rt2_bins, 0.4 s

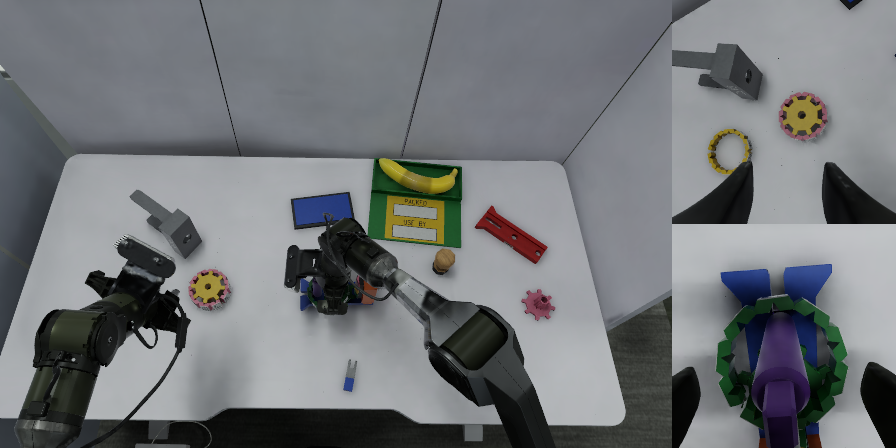R 345 30 48, 0 7 -100, 100 0 0, 90. L 256 286 256, 54 -3 -84, -39 -89 -22, 38. Camera 17 27 952, 46 0 -89, 3 -100 2

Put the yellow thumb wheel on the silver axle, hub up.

0 130 127 144 129 125 126 24 175 123 53 120 198 178 74
